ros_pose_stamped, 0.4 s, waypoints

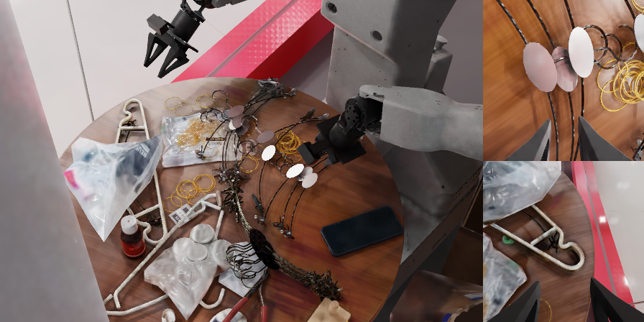R 405 -343 105, 82 -1 -57, 0 -100 0, 43. L 301 86 56, 12 -30 -95, -22 -94 27, 23. Camera 1175 678 1459, -43 -41 -81, -70 72 0
right_pose: {position: {x: 0.4054, y: -0.3428, z: 0.1053}, orientation: {x: 0.886, y: -0.001, z: 0.463, w: 0.003}}
right_gripper: {position: 0.0435}
left_pose: {position: {x: 0.3010, y: 0.0865, z: 0.0565}, orientation: {x: 0.981, y: -0.102, z: 0.078, w: 0.145}}
left_gripper: {position: 0.0234}

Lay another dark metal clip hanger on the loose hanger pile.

right_pose: {position: {x: 0.4054, y: -0.3428, z: 0.1052}, orientation: {x: 0.886, y: -0.001, z: 0.463, w: 0.003}}
right_gripper: {position: 0.0443}
left_pose: {position: {x: 0.3002, y: 0.0561, z: 0.0372}, orientation: {x: 0.984, y: -0.117, z: 0.091, w: 0.101}}
left_gripper: {position: 0.0240}
